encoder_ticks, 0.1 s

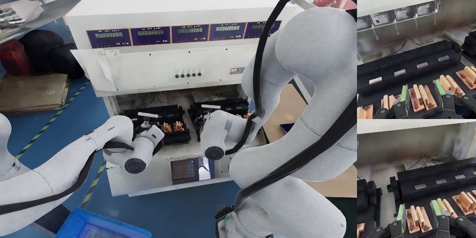R joints -39 16 64 -160 -156 118 158, 473 -292 122, 93 11 -36, 14 -99 6, 48. L joints 41 -76 -111 -124 4 156 -102, 375 -24 116, 92 13 -36, 14 -99 -1, 49. Camera -229 -271 772, 71 13 -70, 18 -98 0
1601,2225,2778,228,271,3396,3845,48,2518,1183,790,637,2091,3826,890,49

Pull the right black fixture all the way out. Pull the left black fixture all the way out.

1599,2231,2776,224,267,3388,3842,48,2517,1180,789,637,2091,3824,886,48
